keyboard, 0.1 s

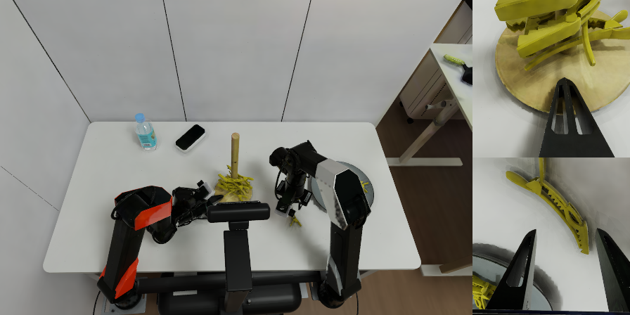R 211 904 402, 10 98 -15, -85 16 51, 45. L -36 938 436, 75 37 55, 58 2 -81, 0. Camera 953, 2 84 54, 100 -2 0

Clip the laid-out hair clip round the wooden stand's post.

R> d1 s3 i4 e8 l1 L> a1 w1
